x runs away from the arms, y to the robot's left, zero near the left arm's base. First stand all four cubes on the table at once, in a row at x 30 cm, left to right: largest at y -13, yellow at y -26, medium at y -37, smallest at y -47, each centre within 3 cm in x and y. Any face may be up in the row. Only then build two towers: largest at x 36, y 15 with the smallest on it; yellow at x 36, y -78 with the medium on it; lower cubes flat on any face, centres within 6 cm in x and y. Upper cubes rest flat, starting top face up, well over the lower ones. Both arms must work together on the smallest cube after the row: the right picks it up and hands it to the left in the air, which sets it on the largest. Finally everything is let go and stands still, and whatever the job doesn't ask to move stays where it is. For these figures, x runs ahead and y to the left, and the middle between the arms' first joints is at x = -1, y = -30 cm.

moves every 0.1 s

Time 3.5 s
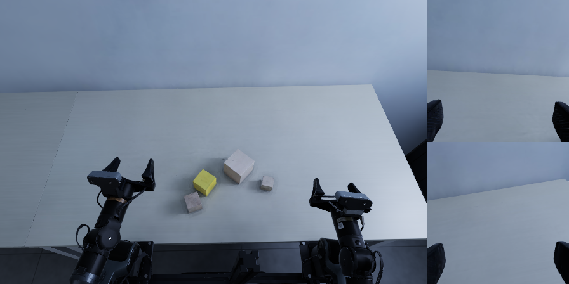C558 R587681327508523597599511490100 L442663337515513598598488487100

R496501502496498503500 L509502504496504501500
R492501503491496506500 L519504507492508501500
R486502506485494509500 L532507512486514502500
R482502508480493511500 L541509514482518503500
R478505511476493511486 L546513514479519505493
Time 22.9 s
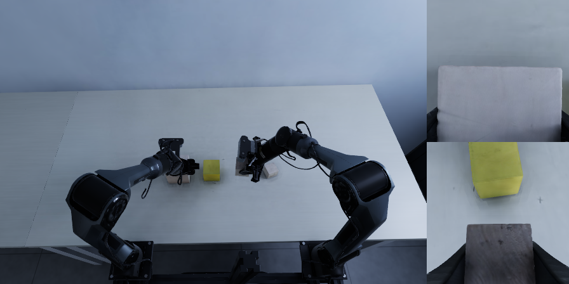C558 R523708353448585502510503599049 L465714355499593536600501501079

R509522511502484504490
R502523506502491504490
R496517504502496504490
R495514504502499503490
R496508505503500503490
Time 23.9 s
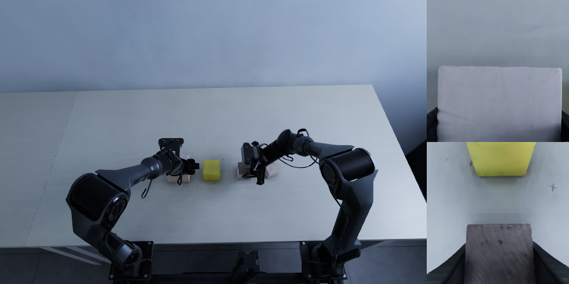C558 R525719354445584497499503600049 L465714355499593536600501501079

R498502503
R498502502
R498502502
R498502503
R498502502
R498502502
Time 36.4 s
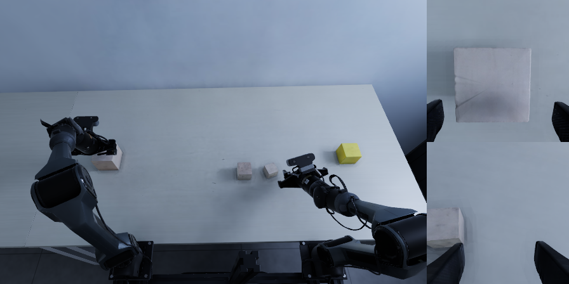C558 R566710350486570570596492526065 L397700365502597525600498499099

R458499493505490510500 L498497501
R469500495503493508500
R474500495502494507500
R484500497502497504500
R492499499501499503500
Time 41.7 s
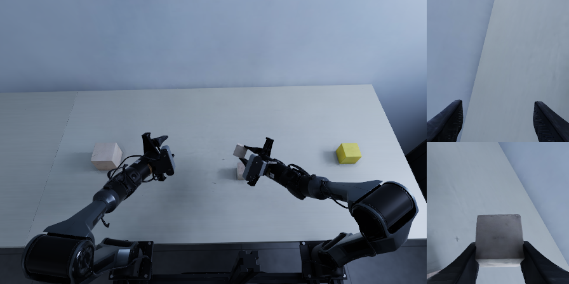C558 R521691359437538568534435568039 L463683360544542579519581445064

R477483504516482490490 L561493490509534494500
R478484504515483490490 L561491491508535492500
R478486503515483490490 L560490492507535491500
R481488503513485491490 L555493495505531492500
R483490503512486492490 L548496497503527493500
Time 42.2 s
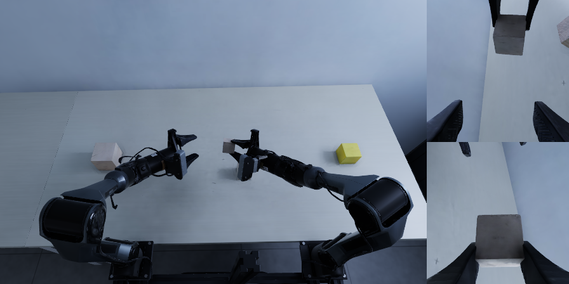C558 R513685361427534559511421560039 L484680359576531557504586448064

R487492502510489493490 L537499499501519495500
R490493502508491494490 L529502500499513496500
R494495502505495496490 L518503499498508497500
R498498502502498498490 L510503498498504498500
R501501502 L506502497498503498500
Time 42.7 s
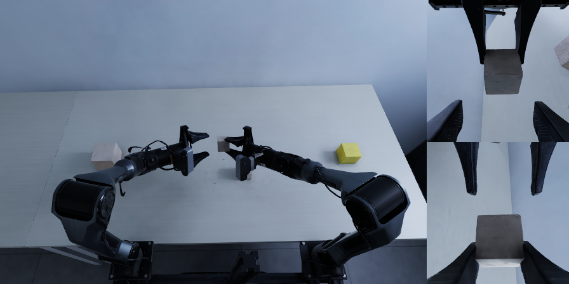C558 R508683361422533553498414551039 L493680360585528544498586450064

R502501502 L505502497498502498500
R502500502 L505502497498502498500
R502500502 L505502497498502498500
R502500502 L504501498
L502500499
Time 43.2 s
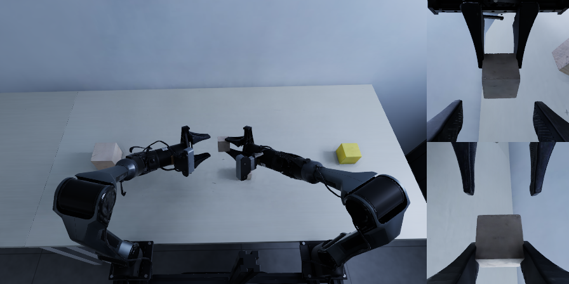C558 R508683361422534553498415552039 L494681359586527542498586448064

hold
hold
hold
hold
L507503502
L514506504
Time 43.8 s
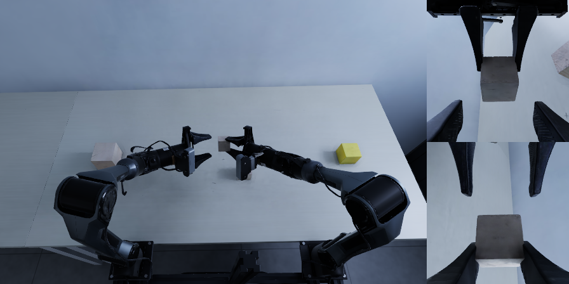C558 R508683361422534553498415552039 L496681358587527541498585448064

L518507507
L518506511
L514506512501497501500
L511505512501497501500
L507504510501497501500
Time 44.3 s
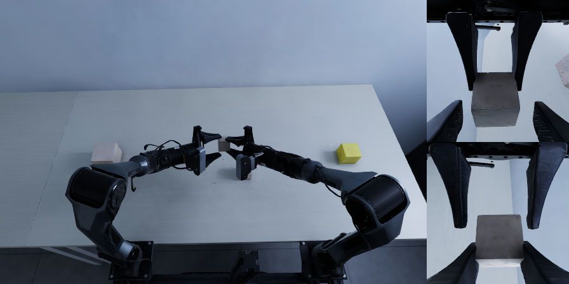C558 R508683362422534553498415552039 L503683360588526540498586448064

L505503509
L502503507
L499502505
L498502504
L497502504
L497502504
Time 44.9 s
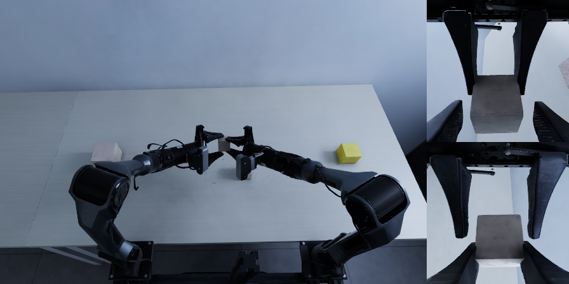C558 R508683362422534553498415552039 L505683362588526541498586449064

L497502504
L498502503
L499501502
L499500501500500500461
L500500500500500500461
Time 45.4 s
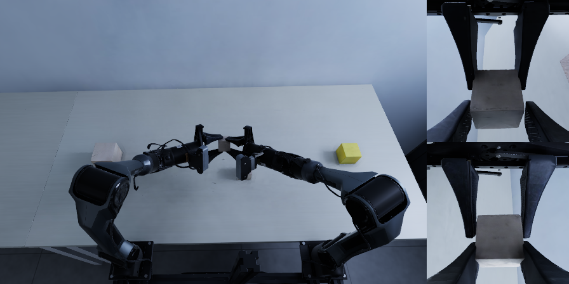C558 R508683361422534553498415552039 L505684363587527542499586449044

L500500500500500500476
L500500499500500500487
L500500500500500500487
L500501500499500500487
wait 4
R500499500500500500526 L490498495
R500499500500500500526 L481496490
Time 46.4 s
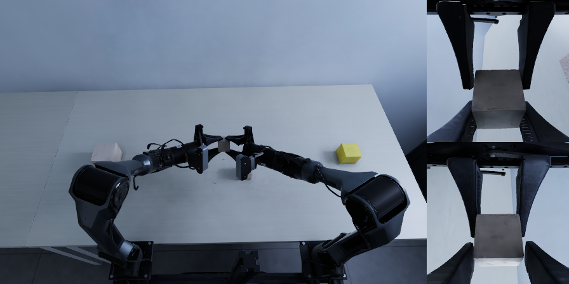C558 R508683362422534553498415552047 L505684363587527542499586448039

R500499500500500500517 L467496486496494499490
R501500499 L457493484495489498490
R506498496 L448495486490483495490
R510497492 L443500489486479493490
R519498487500503498500 L441505492483476492490
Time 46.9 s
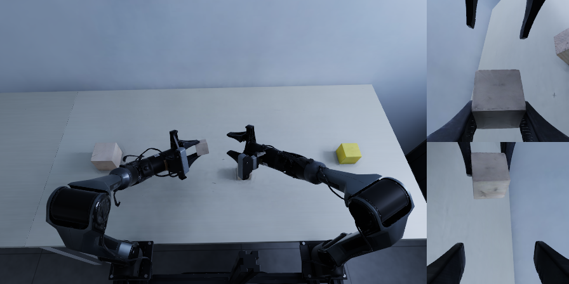C558 R510681361422533554499414551064 L484684359577531556515577438039

R525501483499505496500 L442507494483475491490
R526510486497510490500 L443508495484474490490
R526518490495514485500 L444508495484474489490
R522527494491516480505 L445508494486474488490
R519533496487515477505 L445508494487473488490
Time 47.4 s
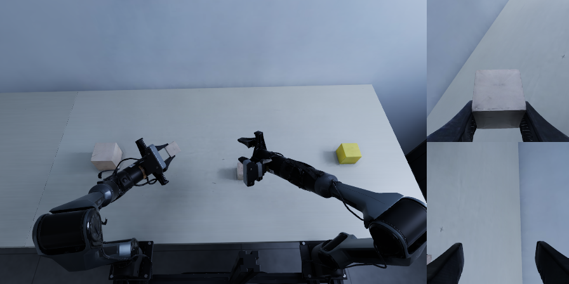C558 R519683357435544562495416554066 L461687358558536573548558434039

R517534497482514478506 L446508494488473487490
R515530497479512480500 L446508495488473487490
R513529497475511484500 L447508495489473486490
R511531495473508485500 L447508494490473486490
R509531493470506489500 L447508494491473485490
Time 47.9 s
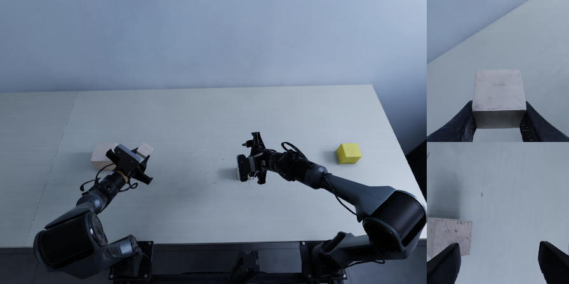C558 R525695357463577552488441580072 L436691358529542586584532455039

R510529493469506492500 L447508494492473485490
R509527493468506496500 L447508494492473484490
R508525492468505498500 L446509494493474483490
R507523492469503501500 L451508496494477485490
R506522492469502504500 L457506497496481488490
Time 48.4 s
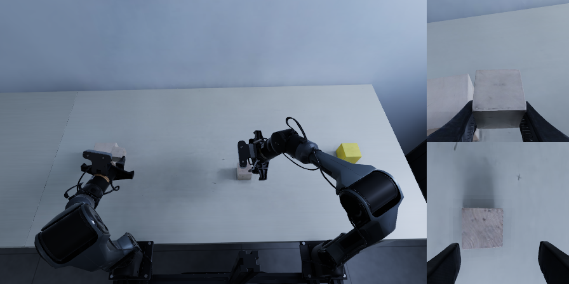C558 R529703356469593519497479598072 L414695356506548587599507489039

R504518492474501505500 L468504498497486491490
R502514492478501506500 L475503499498490493490
R500509492486499504500 L486502499499495496490
R499505493492498502500 L493501499
R498503493496498501500
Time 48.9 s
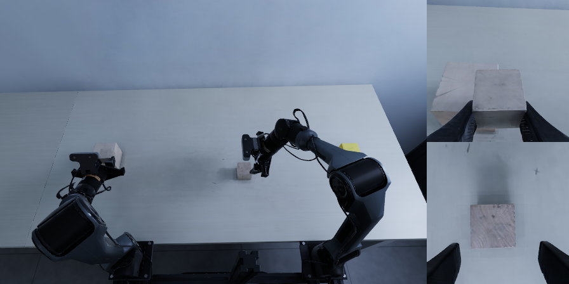C558 R531707356464593500501500600072 L406696356499551586600498502039

R498503495497498501500
R498503495498498501500
R499503495 L500498501
R499503496 L500498501
R500503496
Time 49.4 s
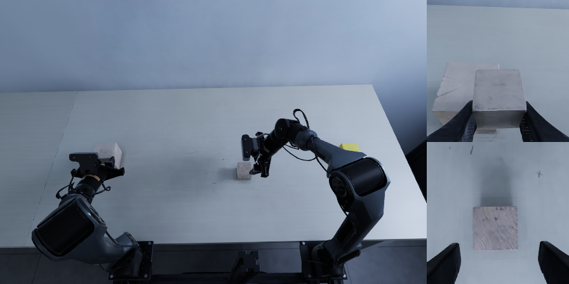C558 R530707355463593499499500600072 L406696356499551586600499502039

R501503497
R501502498
R501502498
hold
hold
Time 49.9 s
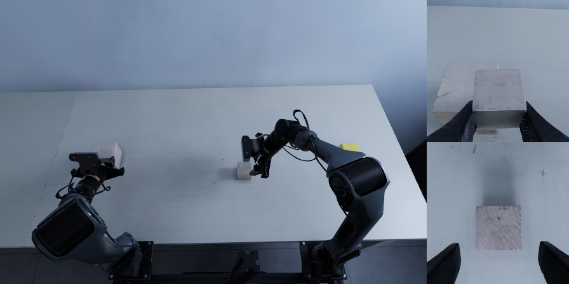C558 R530708354463593498499502600072 L406696356499551586600499501039

hold
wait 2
R498504500 L493500508
R495509500 L486500517
R492516500 L479501524
R490520500 L476502527
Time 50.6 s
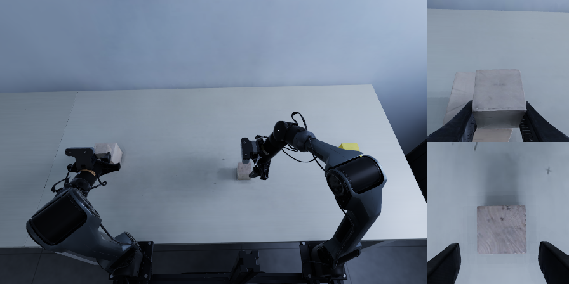C558 R530711353464593496499504600072 L400696362499550586600499501039

R490520501 L481507522
R490517502 L487511517
R491514502 L494513509
R492512502 L498511505
R493509502 L500508503
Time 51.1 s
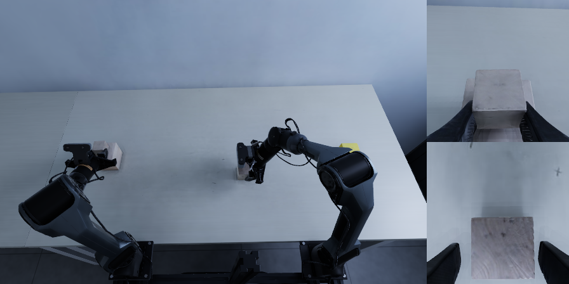C558 R527718353464593496499503600072 L396701367500551586600499501039

R494508501 L501506502
R495506501 L502505501
R495506501 L502505500
R496504501 L503504500
R497502501 L503503499
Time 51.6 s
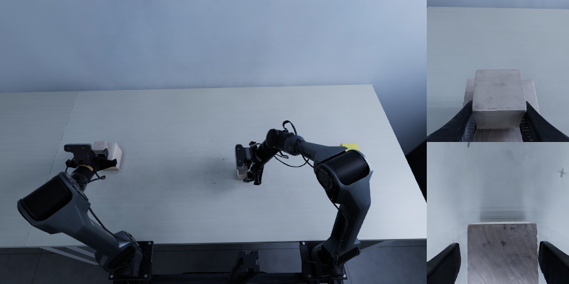C558 R526720353463593497499503600072 L395702367499550587600500501039

R497500501 L503503499
R498500501 L503503498
R498500502 L503503498
R498500502 L503503499
R498500501501499500463 L503503499
R498500501501499500463 L502503499
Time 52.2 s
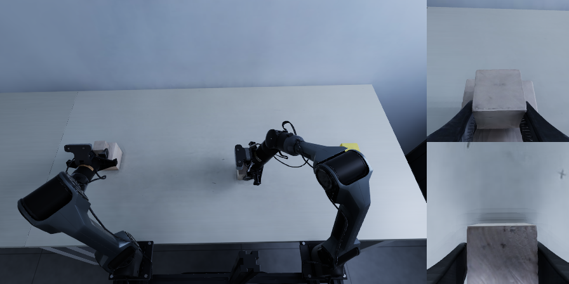C558 R526721353463593497499503600053 L396702368499550587600499501039

R499500501500500500478 L502502498
R499500501500500500487 L501503498
R499500501500500500487 L501502498
R499500501500500500487 L501502499
L501502499
L501502499
L501502499
L501502499
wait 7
R502490500 L500501499499499500526
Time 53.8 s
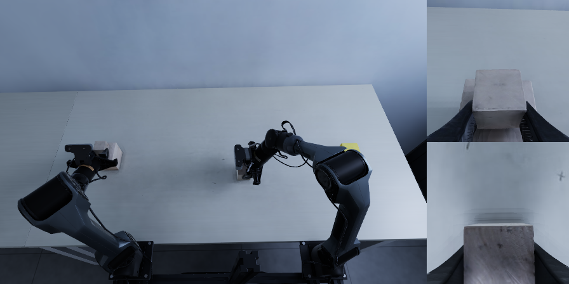C558 R525721354463593497498502600049 L396702367499550586600499501043

R503481500500501500490 L500501499499499500526
R516474502500508500490 L498498500500499501517
R529469504501514500490 L495492504503499501500
R548474507501522500490 L495491505504500501500
R561481506500528500490 L495491504504500501500
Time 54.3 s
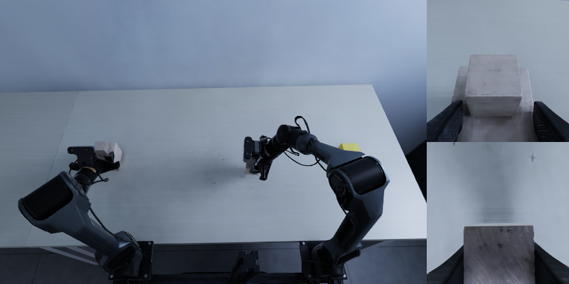C558 R535712356464593504516501599049 L397704366500553585600499501063

R569486506499531500490 L496488500503500501500
R571488507500532500490 L498486496
R571488509501533499490 L499482487
R571488509501533499490 L500480481
R572488509501534499490 L502482477
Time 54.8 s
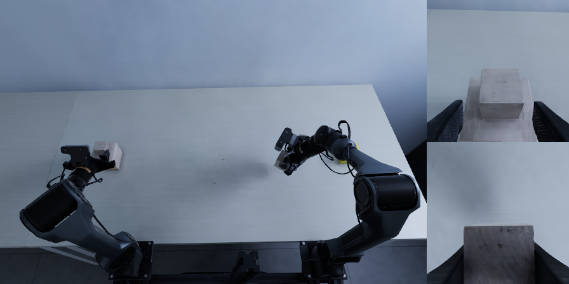C558 R564708359470593518558503581049 L396697363498550587600500502063

R572488509501534500490 L504485476
R572488508501533500490 L505488479
R571488508501533499490 L505490482
R571487508501533499490 L505495489
R572485510502533499490 L504499494
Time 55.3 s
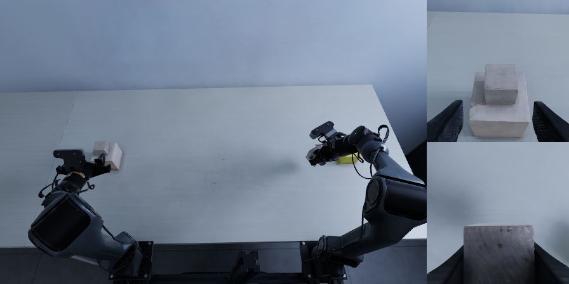C558 R593705362482594530589503545049 L396692357498550586600500502063

R569485509502532499490 L504501496
R565487507501530499490 L503501497
R554491505500525500490 L503501497
R544492504500521500490 L503501498
R532494502500515500490 L503501498
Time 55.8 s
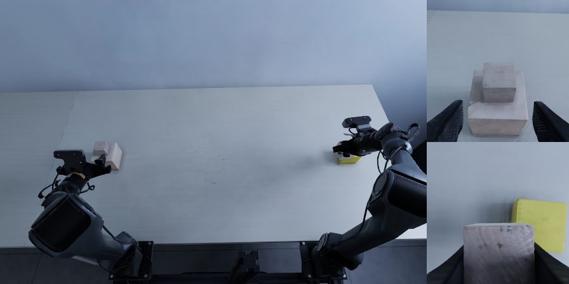C558 R615701365495593535599501511049 L396692356499551586600500502063

R525494500500512500490 L502500499
R515495499500507500490
R508496499500504500490
R504497499
R503497498
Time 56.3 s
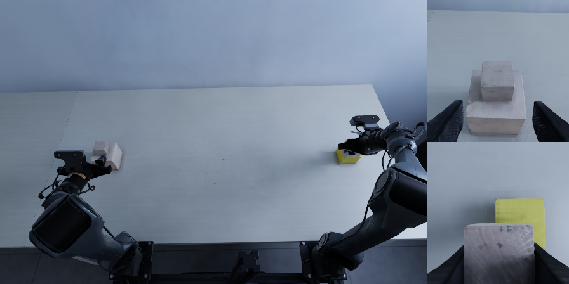C558 R621701366498593535600502502049 L396692356499551586600499501063

R503497498
R503497498
R502497499
R502497500
R501497500
R501497500
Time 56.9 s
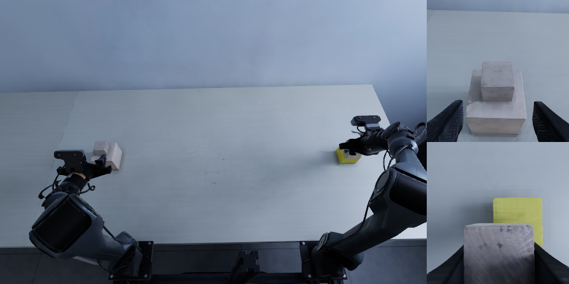C558 R621700365498594535600502501049 L396692356499551586600499501063

hold
hold
hold
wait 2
R506501509
R513502518
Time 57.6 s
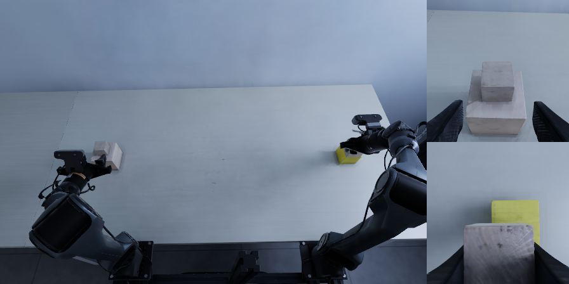C558 R623699367498593536600501501049 L396692356499551586600499501063

R515507520
R514514517
R508518509
R503518505
R501515503
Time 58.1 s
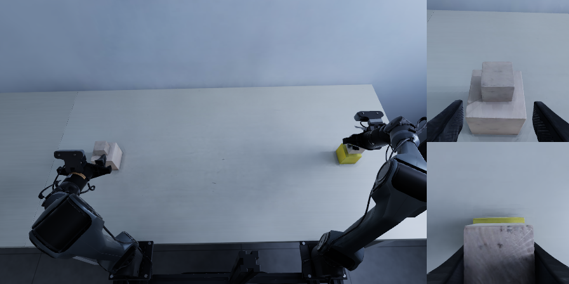C558 R627703372498594535600502500049 L396692356499551586600499501063

R500513502
R499512501
R498512500
R498510500
R498508500
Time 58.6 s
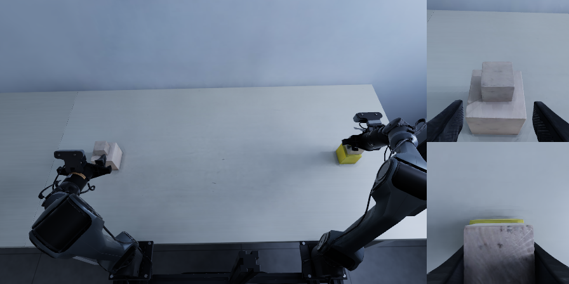C558 R627705372499593536600501500049 L397692356499551586600499501063

R498507501
R498507501
R498506500
R498504500
R499503499
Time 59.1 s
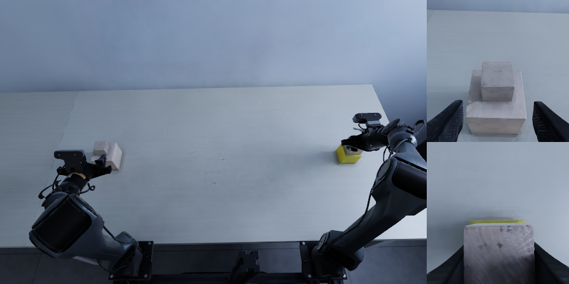C558 R627706372499593536600501500049 L397692356499551586600499501063

R499503499
R499502499
hold
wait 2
R499501499499500500526
R499500500499500500526
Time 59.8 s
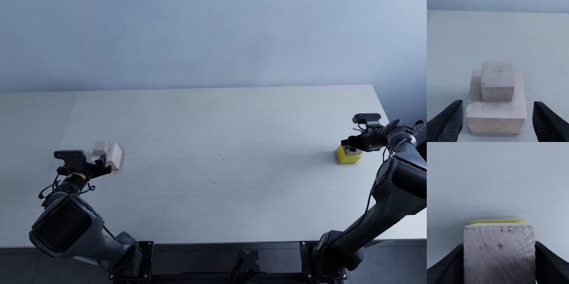C558 R627706372499593536600501501057 L397692356499551586600499501063

R499500500499500500517
R500498500
R501491500
R501483500
R501469501
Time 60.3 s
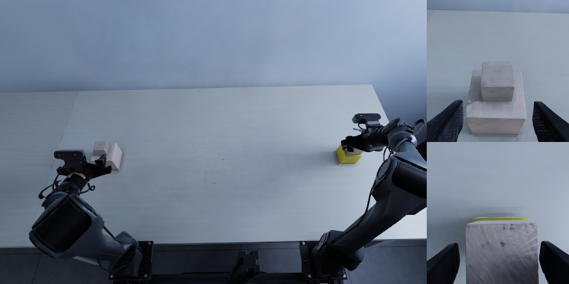C558 R627705372497594534600503500074 L397692356499551586600499501063

R502457502
R502456502
R501461501
R501475500
R501486500
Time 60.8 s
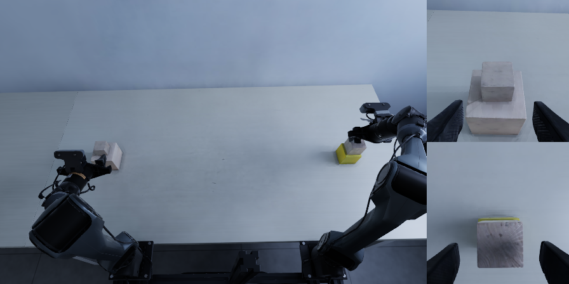C558 R627693372497594534600503501074 L397692356499551586600499501063

R501492501
R501493501
R501493502
R501493502
R501493502
R501495501
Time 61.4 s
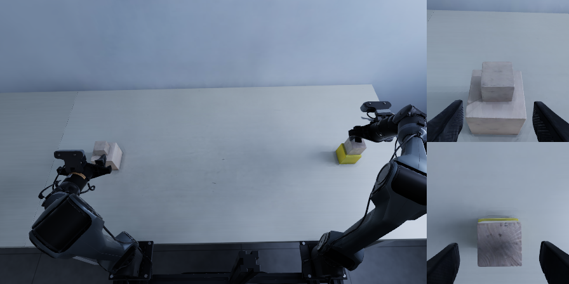C558 R627692372498594535600502500074 L397692356499551586600499501063

R500498500
hold
hold
hold
hold
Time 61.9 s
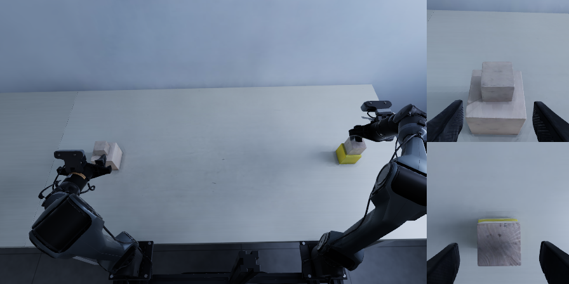C558 R627691372498594535600502500074 L397692356499551586600499501063

hold
hold
hold
hold
hold
